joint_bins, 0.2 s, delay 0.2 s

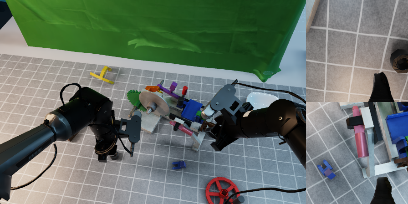R joints 11 98 -80 25 53 -54, 399 -124 148, 36 40 -84, 83 -54 10, 35. L joints -23 105 -78 0 64 61, 338 155 65, 3 0 -100, -99 -11 -3, 40. Camera 93 -7 661, 57 9 -82, 16 -99 0

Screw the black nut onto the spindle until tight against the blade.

127 144 119 173 131 87 86 127 128 127 129 129 127 107
